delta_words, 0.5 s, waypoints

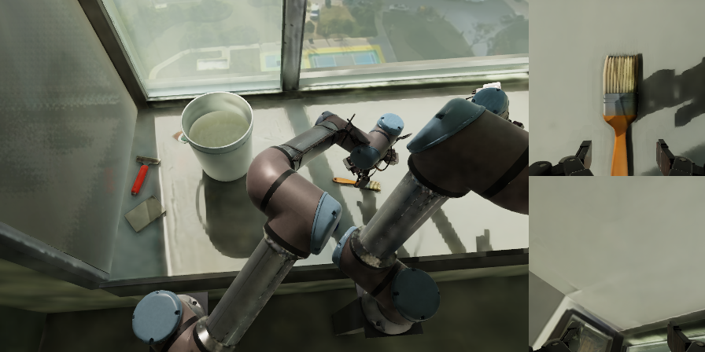R 729 840 646, 60 72 34, -68 25 69, 87. L 330 1079 580, -13 99 -7, -18 -10 -98, 68. Camera 1121, -2 88 48, 100 2 0

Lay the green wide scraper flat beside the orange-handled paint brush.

R right 0 tipaway 0 open 1 L right 1 up 13 away 1 tipaway 0 open 19
